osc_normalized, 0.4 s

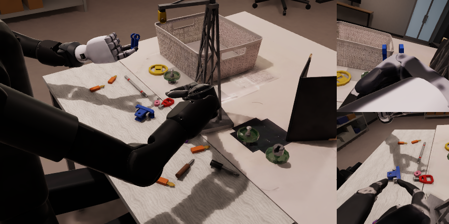R 471 5 120, -49 78 -39, 87 46 -17, 17, tips 6 97 169, 8 138 178, -12 101 122, -23 102 121, -37 101 123. L 443 184 194, 99 -8 -14, -4 -96 27, 31, tips 29 107 163, 31 161 168, 30 111 106, 50 114 101, 65 118 97. Camera 47 -779 683, 39 72 -58, 88 -48 -1

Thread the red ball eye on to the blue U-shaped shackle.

[-0.005, 0.008, 0.001, 0.006, -0.002, 0.006, 0.66, 0.000, 0.000, 0.000, 0.000, 0.000, 0.000, 0.000, 0.000, 0.000, 0.000, 0.000, 0.000, 0.000, 0.000, 0.000, -0.086, 0.156, 0.322, -0.181, -0.069, -0.053, 0.61, 0.000, 0.000, 0.000, 0.000, 0.000, 0.000, 0.000, 0.000, 0.000, 0.000, 0.000, 0.000, 0.000, 0.000, 0.000]
